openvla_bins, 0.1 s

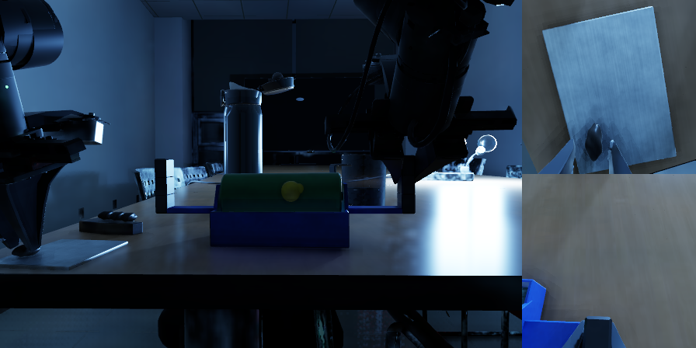R 156 0 475, 10 63 77, 99 -1 -12, 14. L -212 54 388, 11 95 31, 92 2 -39, 24. Camera 92, 0 -100 -4

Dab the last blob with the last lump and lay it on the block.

128 128 128 128 128 128 0 128 129 129 128 128 128 74
